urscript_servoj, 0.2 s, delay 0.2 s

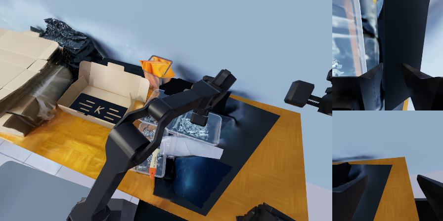R joints -30 73 68 -44 -3 -4, 307 -397 233, 59 -28 -76, -42 -91 1, 86. L joints -45 133 105 -32 -19 -113, 435 -125 51, 56 -11 -82, 78 -26 56, 33. Camera 22 18 617, 54 2 -84, 3 -100 0
servoj([-0.5238, 1.2789, 1.1918, -0.7739, -0.0511, -0.0751]) # right
rq_move(1) # right
servoj([-0.7819, 2.3193, 1.8291, -0.5652, -0.3236, -1.9688]) # left
rq_move(157) # left

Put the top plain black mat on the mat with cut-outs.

rq_move(0) # right
servoj([-0.7794, 2.3232, 1.8307, -0.5600, -0.3217, -1.9657]) # left
